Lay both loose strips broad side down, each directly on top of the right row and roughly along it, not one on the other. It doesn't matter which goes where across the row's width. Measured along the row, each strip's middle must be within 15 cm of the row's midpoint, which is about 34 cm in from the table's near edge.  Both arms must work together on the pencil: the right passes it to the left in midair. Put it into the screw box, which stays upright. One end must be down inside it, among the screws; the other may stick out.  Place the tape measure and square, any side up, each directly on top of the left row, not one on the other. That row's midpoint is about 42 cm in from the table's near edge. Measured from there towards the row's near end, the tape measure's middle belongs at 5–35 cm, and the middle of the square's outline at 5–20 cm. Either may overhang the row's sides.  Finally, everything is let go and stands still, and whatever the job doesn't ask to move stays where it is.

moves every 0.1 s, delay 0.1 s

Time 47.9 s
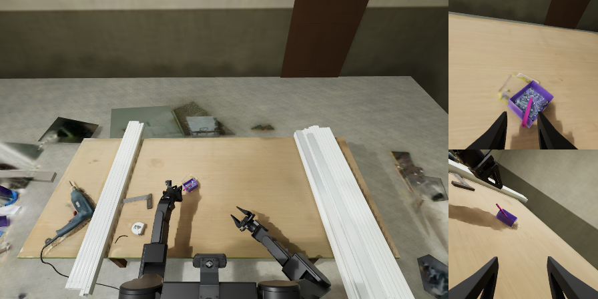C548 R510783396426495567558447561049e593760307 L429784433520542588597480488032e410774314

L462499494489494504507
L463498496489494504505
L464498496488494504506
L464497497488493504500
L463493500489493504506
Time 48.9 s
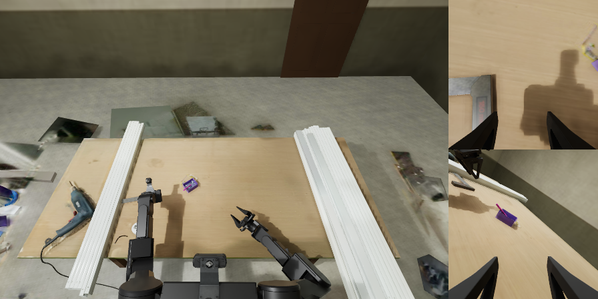C548 R510783396426495567558447561049e593760307 L396791424497581558599493515050e398767318

L475498501492495503500
L483504501495497502500
L486512499494498502500
L484513499494498502500
L487506502496498502500
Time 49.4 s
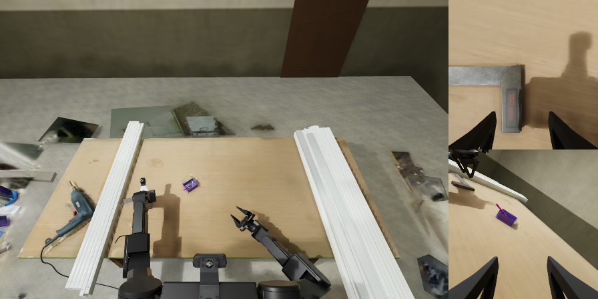C548 R510783396426495567558447561049e593760307 L387796422492588547598498522051e396763321

L492504503
L497504504
L497506503
L498506503
L499507502
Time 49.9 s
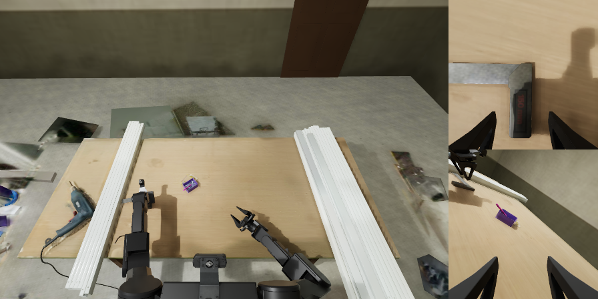C548 R510783396426495567558447561049e593760307 L385799422490588546597499523051e395763321

L499507502
L499507502
L499505501
L500502501
L501501502
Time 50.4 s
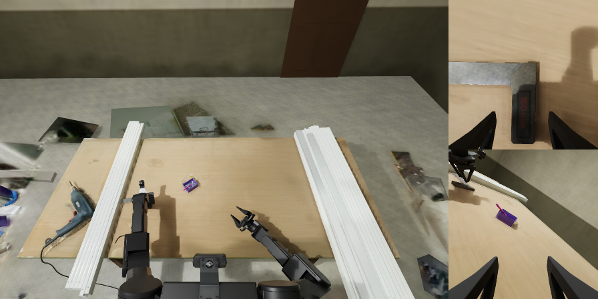C548 R510783396426495567558447561049e593760307 L384801422490588546597499524051e395763321

L500500502
L501500502
L501501502
L500500502
L500498503
L500496503
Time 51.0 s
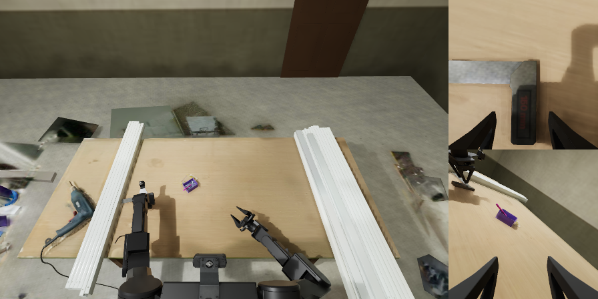C548 R510783396426495567558447561049e593760307 L385802422489589545597500523051e395762322

L500497502
hold
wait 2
L501506499
L501512499500501500500
L502516496
